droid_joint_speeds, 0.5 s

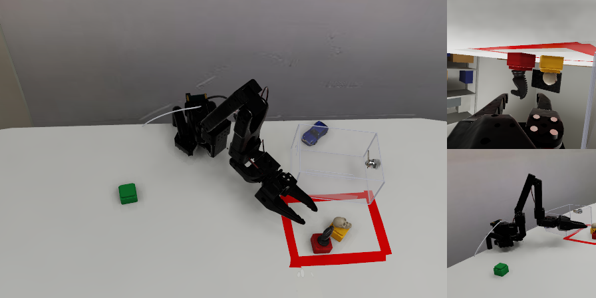R joints -34 28 67 -82 98, 203 149 54, 80 55 -22, -58 81 -9, 32. Camera 528 -120 730, -58 18 -79, 22 97 6

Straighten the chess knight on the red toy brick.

[0.00, 0.16, -0.30, 0.09, 0.10, 0.71]
